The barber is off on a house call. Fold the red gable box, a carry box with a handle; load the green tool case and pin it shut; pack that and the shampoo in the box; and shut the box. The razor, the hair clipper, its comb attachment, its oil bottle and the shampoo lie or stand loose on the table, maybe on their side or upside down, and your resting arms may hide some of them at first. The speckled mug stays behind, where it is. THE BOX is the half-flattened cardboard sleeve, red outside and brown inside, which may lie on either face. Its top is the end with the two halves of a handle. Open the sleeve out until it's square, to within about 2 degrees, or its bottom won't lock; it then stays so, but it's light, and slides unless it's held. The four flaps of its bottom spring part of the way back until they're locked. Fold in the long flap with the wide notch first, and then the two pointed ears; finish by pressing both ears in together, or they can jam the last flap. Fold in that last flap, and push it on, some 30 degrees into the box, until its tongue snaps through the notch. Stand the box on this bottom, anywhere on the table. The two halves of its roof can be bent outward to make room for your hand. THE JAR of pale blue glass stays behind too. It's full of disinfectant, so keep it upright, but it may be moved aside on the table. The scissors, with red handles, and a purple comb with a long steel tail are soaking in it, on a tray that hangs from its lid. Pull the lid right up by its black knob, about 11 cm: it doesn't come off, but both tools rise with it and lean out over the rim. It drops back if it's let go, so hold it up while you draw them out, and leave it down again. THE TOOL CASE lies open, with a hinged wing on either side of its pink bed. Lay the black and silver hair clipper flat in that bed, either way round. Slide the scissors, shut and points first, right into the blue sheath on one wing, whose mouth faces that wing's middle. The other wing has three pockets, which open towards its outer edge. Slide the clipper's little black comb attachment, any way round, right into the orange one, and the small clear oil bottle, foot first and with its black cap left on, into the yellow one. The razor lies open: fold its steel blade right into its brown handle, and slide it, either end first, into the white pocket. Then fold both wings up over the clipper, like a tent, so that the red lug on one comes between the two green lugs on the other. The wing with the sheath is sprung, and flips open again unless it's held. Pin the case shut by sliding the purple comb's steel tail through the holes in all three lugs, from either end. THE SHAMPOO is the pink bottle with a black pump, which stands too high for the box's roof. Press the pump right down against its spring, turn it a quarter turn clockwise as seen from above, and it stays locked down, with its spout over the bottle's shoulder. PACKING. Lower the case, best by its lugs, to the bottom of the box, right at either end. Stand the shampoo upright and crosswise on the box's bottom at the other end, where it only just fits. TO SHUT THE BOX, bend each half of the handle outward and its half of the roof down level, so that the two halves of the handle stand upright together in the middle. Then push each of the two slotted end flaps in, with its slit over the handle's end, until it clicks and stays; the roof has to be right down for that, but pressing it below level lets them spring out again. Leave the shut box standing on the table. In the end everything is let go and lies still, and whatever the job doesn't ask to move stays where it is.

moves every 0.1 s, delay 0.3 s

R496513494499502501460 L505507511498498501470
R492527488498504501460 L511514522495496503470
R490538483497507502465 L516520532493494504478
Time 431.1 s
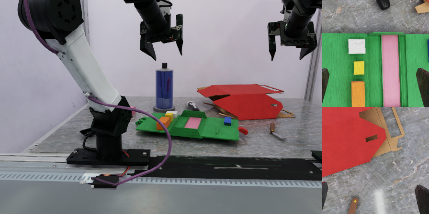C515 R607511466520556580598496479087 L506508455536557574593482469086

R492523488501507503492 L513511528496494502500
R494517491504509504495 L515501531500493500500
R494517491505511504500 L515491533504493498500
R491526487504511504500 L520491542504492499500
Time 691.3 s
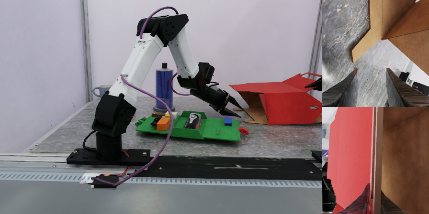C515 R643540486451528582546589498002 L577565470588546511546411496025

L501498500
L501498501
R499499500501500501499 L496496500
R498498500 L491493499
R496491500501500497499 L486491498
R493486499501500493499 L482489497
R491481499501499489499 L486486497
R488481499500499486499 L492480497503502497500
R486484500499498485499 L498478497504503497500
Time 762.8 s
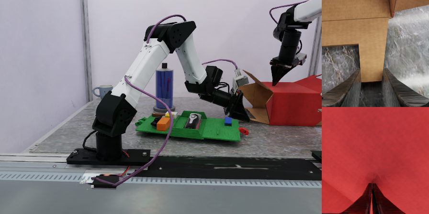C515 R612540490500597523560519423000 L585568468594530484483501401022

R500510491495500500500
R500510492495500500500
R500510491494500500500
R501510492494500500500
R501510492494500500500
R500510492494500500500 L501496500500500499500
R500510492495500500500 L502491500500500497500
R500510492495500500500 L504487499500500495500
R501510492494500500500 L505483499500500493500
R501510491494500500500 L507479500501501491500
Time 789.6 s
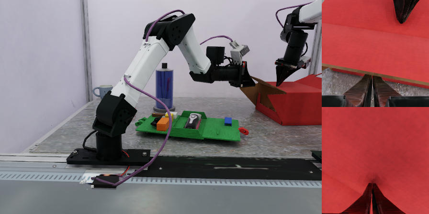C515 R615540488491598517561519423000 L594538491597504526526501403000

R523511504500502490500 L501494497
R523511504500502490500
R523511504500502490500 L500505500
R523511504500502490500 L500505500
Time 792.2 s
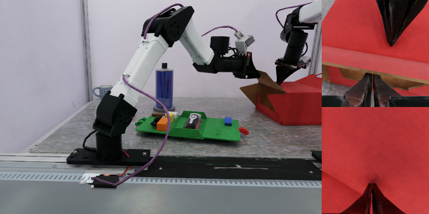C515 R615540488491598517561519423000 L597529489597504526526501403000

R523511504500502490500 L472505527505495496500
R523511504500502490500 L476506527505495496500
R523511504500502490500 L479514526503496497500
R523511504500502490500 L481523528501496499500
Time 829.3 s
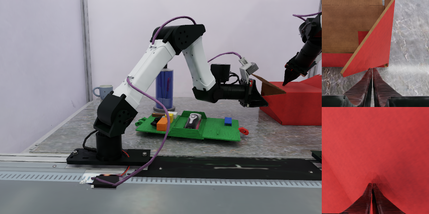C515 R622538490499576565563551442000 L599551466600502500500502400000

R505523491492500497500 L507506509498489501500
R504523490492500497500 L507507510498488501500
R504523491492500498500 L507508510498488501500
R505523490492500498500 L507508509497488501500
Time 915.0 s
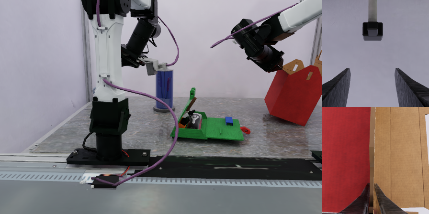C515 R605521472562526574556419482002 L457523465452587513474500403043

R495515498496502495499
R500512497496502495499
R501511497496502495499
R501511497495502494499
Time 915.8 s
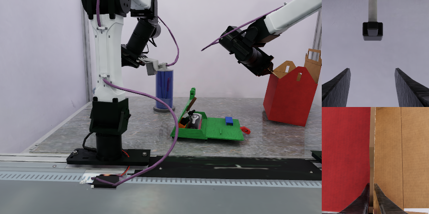C515 R598524474562526574557420481002 L457523465452587513474500403043

R505508496496502494499
R506507496496502494499
R506507496496501494499
R506506496496501493499
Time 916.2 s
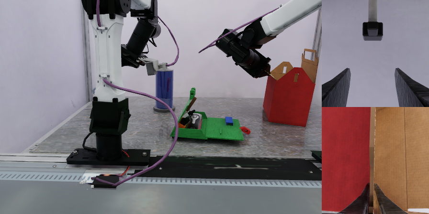C515 R597526474561527574557420482002 L457523465452587513474500403043

R506506497496501494499
R505505497496501495499
R504503497497501496499
R503501498
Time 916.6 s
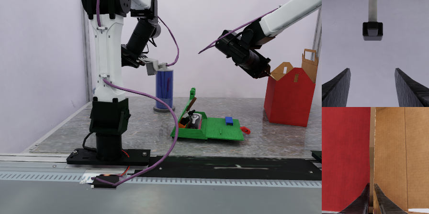C515 R597527474563527573555418482002 L457523465452587513474500403043

R502500499
hold
hold
hold
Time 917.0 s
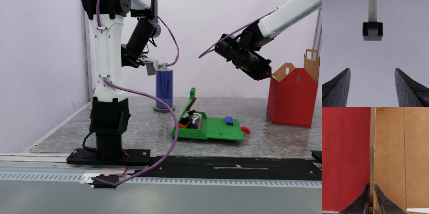C515 R598528473564526572552416484002 L457523465452587513474500403043

hold
R502500500
R505500499
R511500496
R517499493
R526499490
R532498489
R534498489
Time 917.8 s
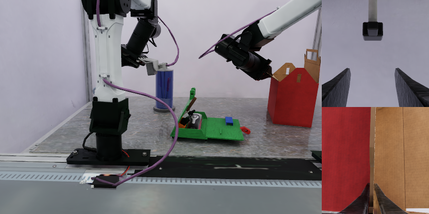C515 R599528472564525572551415484002 L457523465452587513474500403043

R531498490501498503499
R520499494501498503499
R517500496501497503499
R515500497501497503499
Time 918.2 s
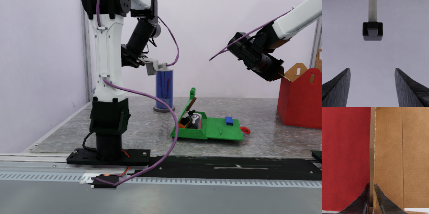C515 R608527468566525571550415484002 L457523465452587513474500403043

R517502495501498502499
R513501497501498503499
R510501499501498503499
R508502499501497503499
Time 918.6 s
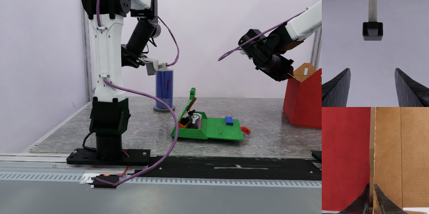C515 R615527465566525571550415484002 L457523465452587513474500403043

R509503498501497503499
R510503497501498503499
R508502499501498503499
R508503499501498503499
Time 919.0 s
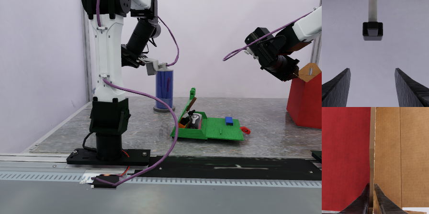C515 R618527464566525571550415484002 L457523465452587513474500403043

R508503498501497503499
R506504498501497502499
R503503500501497502499
R501503502501498502499
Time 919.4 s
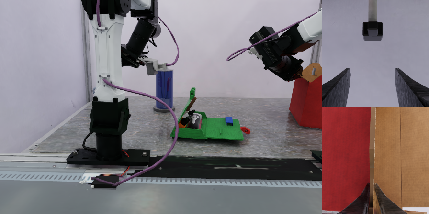C515 R620527463566525571550415484002 L457523465452587513474500403043

R500503502501498503499
R500503502501498503499
R501503502501498503499
R500503501501498503499
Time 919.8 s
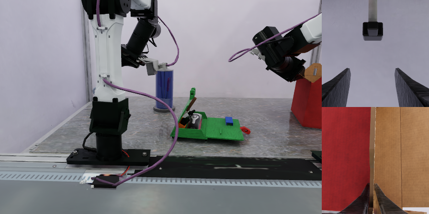C515 R621527463565525571550415484002 L457523465452587513474500403043

hold
hold
hold
hold
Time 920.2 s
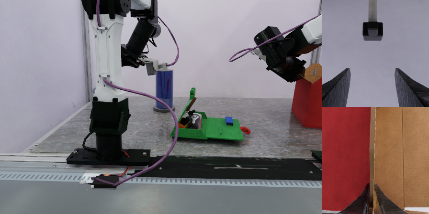C515 R622527463564526572551416484002 L457523465452587513474500403043

hold
hold
R500499500500500500529
R500499500500500500529
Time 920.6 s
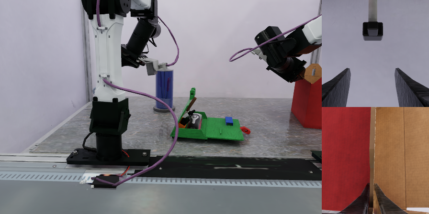C515 R621528463564526573552416484002 L457523465452587513474500403043

R500499500500500500524
hold
hold
hold
hold
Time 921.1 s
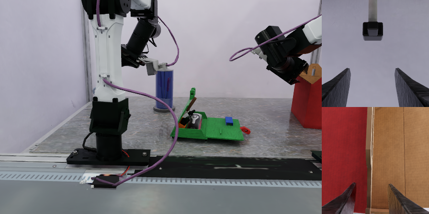C515 R621527463563526573553416484030 L457523465452587513474500403043

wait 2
R497499496
R494498492
R491496489
R490494487
R488490487
R489487487503502500500
R488486484504503500500
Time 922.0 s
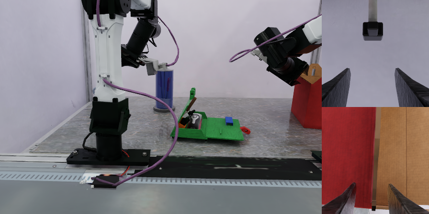C515 R621529461563528573552416487030 L457523465452587513474500403043

R488486482504503500500
R491488484503503499500
R493490485502503498500
R495492486502503497500
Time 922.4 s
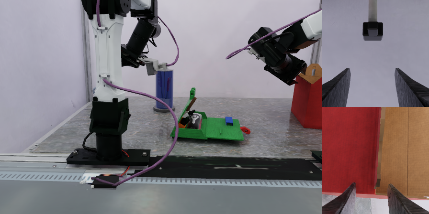C515 R616527457561529573554417487030 L457523465452587513474500403043

R494493488502502497500
R495493490502502497500
R496492492502502497500
R495491493503502496500
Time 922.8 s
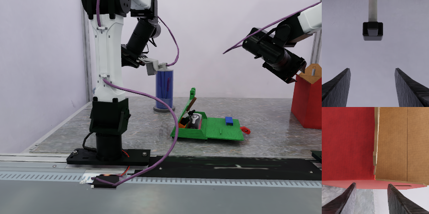C515 R613526454562530573555418487030 L457523465452587513474500403043

R494490492503501496500
R493490492503501496500
R495490494503501496500
R497490496503501496500
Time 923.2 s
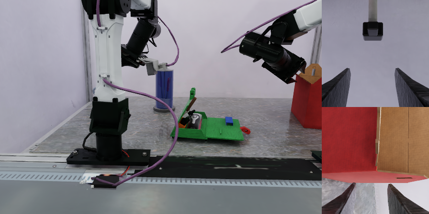C515 R612526451562530572556418486030 L457523465452587513474500403043

R499491498503500496500
R499491499503500496500
R498490501504500496500
R498490501504500496500
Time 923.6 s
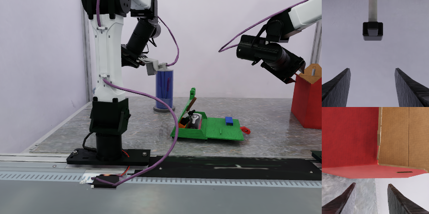C515 R611525450563531571556418486030 L457523465452587513474500403043

R498492501503499496500
R499495501502500497500
R500497500
hold
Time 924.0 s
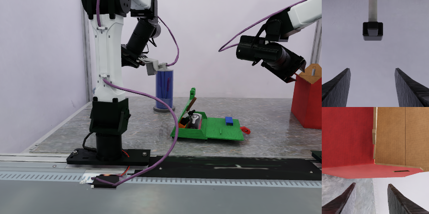C515 R611524450563528572554417484030 L457523465452587513474500403043

hold
hold
hold
R486498507499494505540
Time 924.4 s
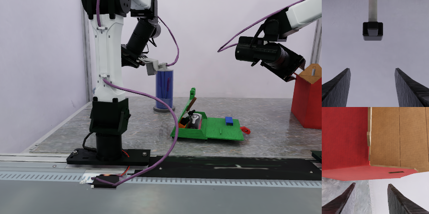C515 R611523450564526572552416483030 L457523465452587513474500403043

R472494514499489509540
R470494515499488510540
R463492518499486514518
R459492521498484516513
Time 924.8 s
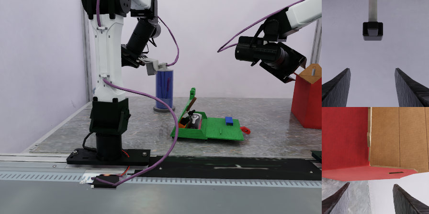C515 R609522451562526574553416485069 L457523465452587513474500403043

R463495519498485515500
R459494520498483516500
R455494522498481517500
R460493519499482516500
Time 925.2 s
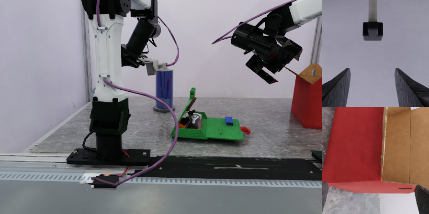C515 R601520455553530579561421490086 L457523465452587513474500403043

R455492521500481517500
R452492522500479518500
R457492520500482516500
R453492522500480518500
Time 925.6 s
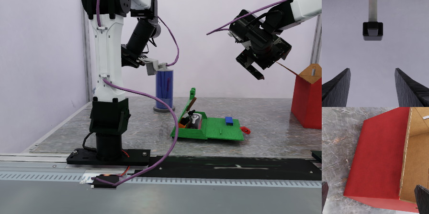C515 R591520461538537585570429500086 L457523465452587513474500403043

R450494525500479518500
R456496522500481515500
R453498524500480516500
R451497526500480517500
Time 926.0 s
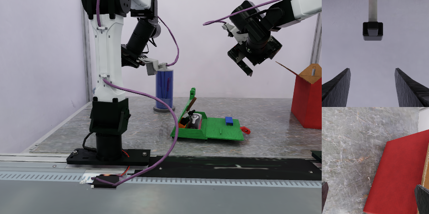C515 R581518465520541589578438511086 L457523465452587513474500403043

R457495524501482516500
R453495525502481517500
R451496525502479519500
R456494523503481517500
